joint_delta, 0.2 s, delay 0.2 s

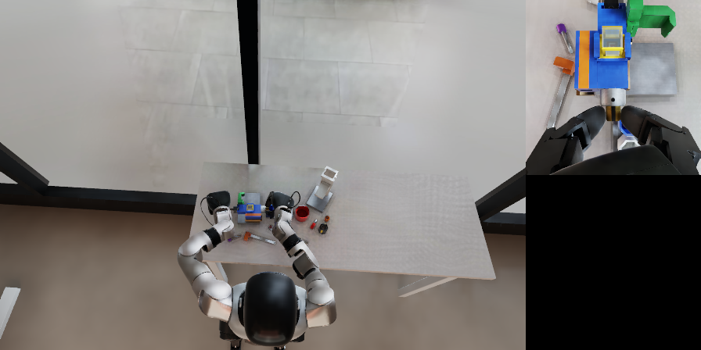R joints -50 0 31 35 -36 47 9, 383 16 101, -1 48 -88, 100 6 2, 15, tips -11 72 126, -11 95 124, -47 42 59. L joints -56 45 -68 6 2 63 4, 371 185 106, 3 -1 -100, 100 9 3, 23, tips 6 69 124, 7 99 130, 45 42 56. Camera -99 14 1254, 48 3 -88, 6 -100 1

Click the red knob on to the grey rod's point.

R500500500500500500500486t500500500i500500500 L498493497503499499498485i500500500m500500500
